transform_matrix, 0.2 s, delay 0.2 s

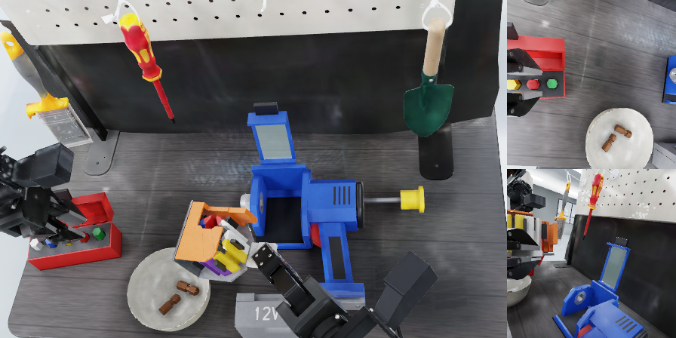R 429 -48 165, 72 67 -17, 1 -27 -96, 7. L 500 279 84, 7 -31 -95, -98 -21 0, 21. Camera 154 -200 856, 49 23 -84, 12 -97 -19
right matrix: 0.690 0.014 0.723 0.429 -0.694 -0.267 0.668 -0.048 0.203 -0.963 -0.175 0.165; gripper: 0.007
left matrix: 0.201 -0.977 0.070 0.500 -0.926 -0.213 -0.311 0.279 0.319 -0.003 -0.948 0.084; gripper: 0.021

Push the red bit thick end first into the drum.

right matrix: 0.691 0.015 0.723 0.429 -0.694 -0.267 0.668 -0.048 0.203 -0.964 -0.174 0.165; gripper: 0.000
left matrix: 0.203 -0.977 0.069 0.498 -0.926 -0.215 -0.309 0.279 0.317 -0.001 -0.948 0.061
